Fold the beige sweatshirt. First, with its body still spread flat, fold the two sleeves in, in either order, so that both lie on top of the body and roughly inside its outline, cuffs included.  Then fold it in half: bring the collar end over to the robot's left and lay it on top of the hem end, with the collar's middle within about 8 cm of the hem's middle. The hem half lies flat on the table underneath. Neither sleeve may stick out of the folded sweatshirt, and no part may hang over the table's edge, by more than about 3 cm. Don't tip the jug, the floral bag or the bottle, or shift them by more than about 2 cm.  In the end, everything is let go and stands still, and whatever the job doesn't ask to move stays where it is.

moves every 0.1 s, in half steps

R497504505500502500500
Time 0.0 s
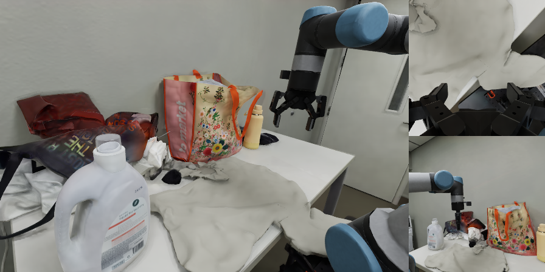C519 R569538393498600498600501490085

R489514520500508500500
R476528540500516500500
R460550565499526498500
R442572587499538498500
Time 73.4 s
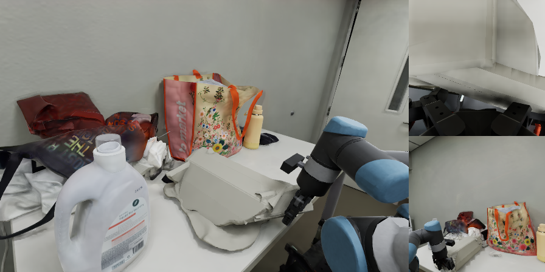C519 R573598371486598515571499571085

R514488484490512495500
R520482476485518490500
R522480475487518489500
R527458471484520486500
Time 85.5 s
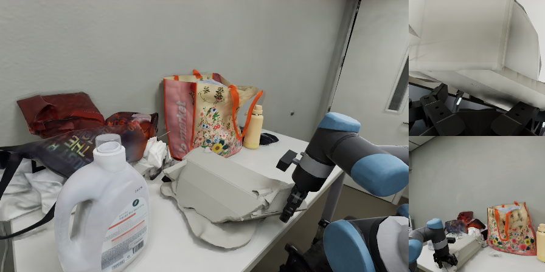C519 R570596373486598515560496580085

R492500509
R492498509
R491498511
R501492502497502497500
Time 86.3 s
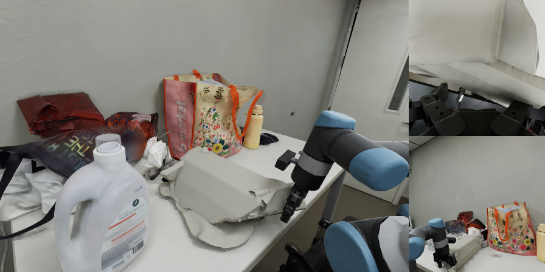C519 R571596372489599511562498578085

R530474473486512487500
R526474476488510489500
R520434482488518489500
R513392488488526489500
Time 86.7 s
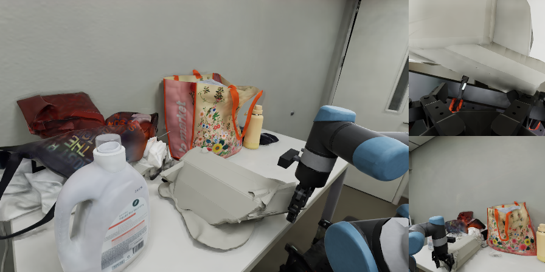C519 R573593369493600506565500576085

R508356491487534489500
R503330495487540489500
R490326503489546491500
R477330509494552493500
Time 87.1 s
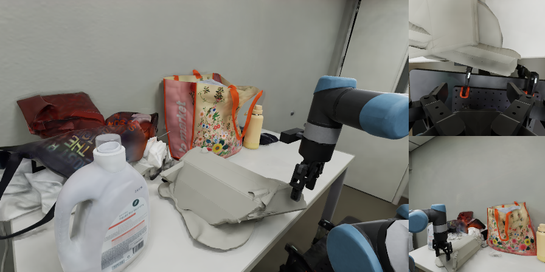C519 R574574368499600500577501564085

R469338515496556495500
R462342519499560498500
R469382515499546498500
R478418510502532499500
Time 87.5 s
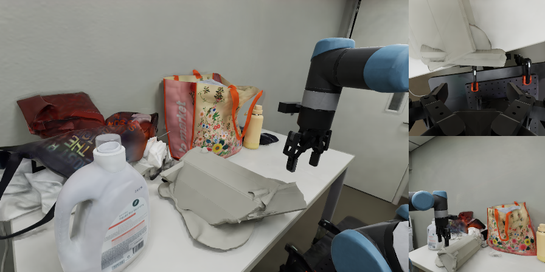C519 R570558370500600499588501547085

R487452506502520499500
R495474504502510499500
R499484502
R499490502
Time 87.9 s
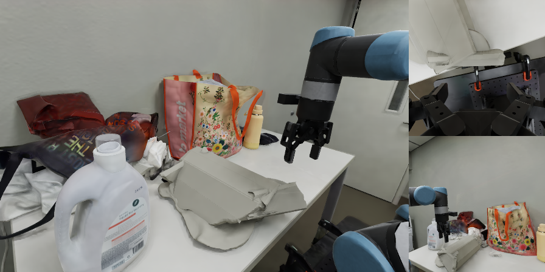C519 R569553370500600500592500540085

R501494502
hold
hold
hold
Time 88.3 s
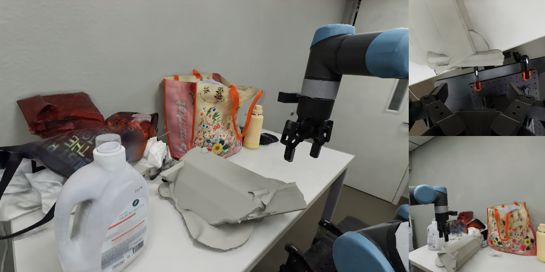C519 R569552371500600500592500539085

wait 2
R498500501
R495494504500506500500
R490488507500512500500
R481478514500520500500
R472468518500528500500
R463460525500536500500
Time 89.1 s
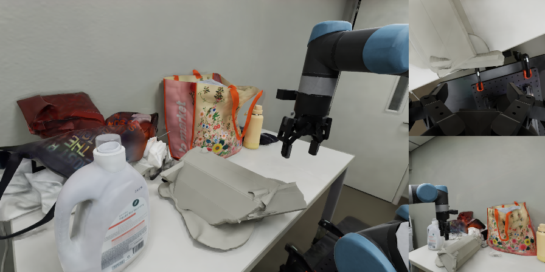C519 R567550372500600500594500534085

R454452530500544500500
R445446534500550500500
R436442537500556500500
R426440540500560500500
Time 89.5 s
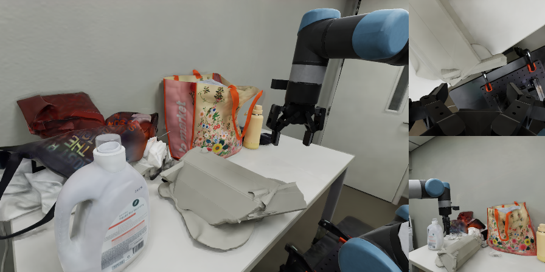C519 R562545375500600500599500517085

R418438540500564500500
R412440540500566500500
R405440540500568500500
R401444539500570500500
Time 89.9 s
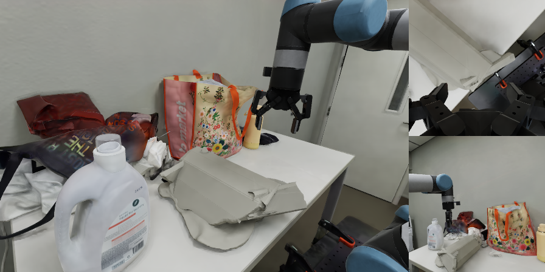C519 R551536381500600500599500486085

R398448535500570500500
R397452532500568500500
R396458528500566500500
R399462525500562500500
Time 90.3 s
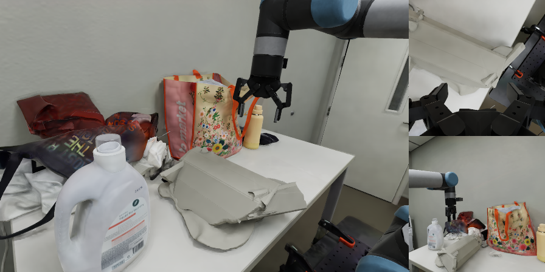C519 R538531385500600500591500459085

R402468520500558500500
R407472516500554500500
R416478512500548500500
R427482508500542500500
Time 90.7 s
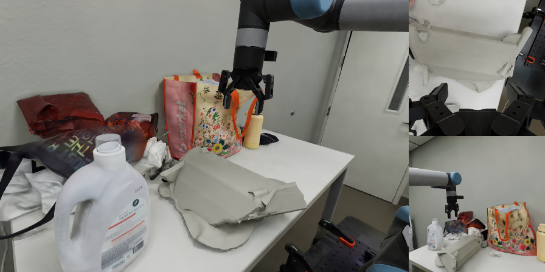C519 R527527387500600500580500439085

R441488506500534500500
R457492504500524500500
R471494502500516500500
R484496501500508500500
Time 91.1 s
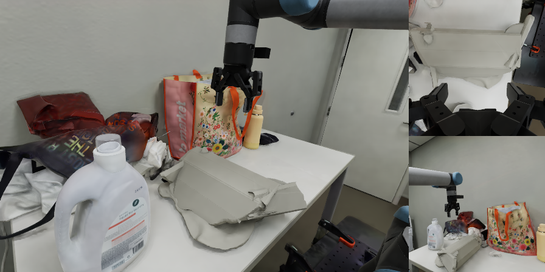C519 R522526388500600500573500431085

R492498500
R496500499
hold
hold
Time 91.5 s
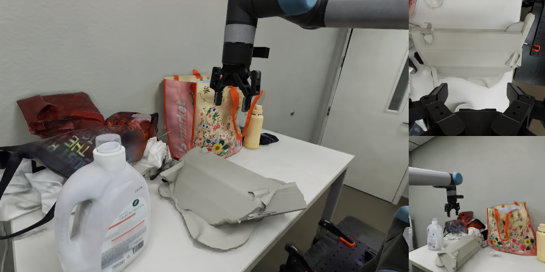C519 R521526388500600500571500430085

hold
hold
hold
hold
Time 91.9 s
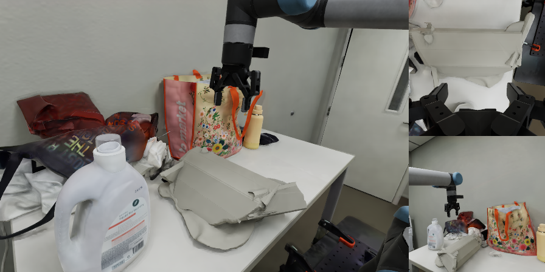C519 R521526388500600500571500430085

hold
hold
hold
hold
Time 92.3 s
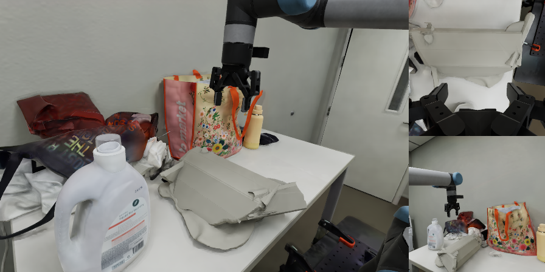C519 R521526388500600500571500430085

hold
hold
hold
hold
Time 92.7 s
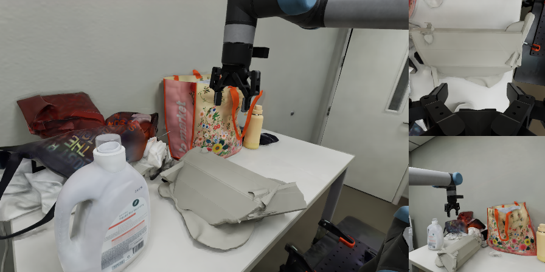C519 R521526388500600500571500430085

done
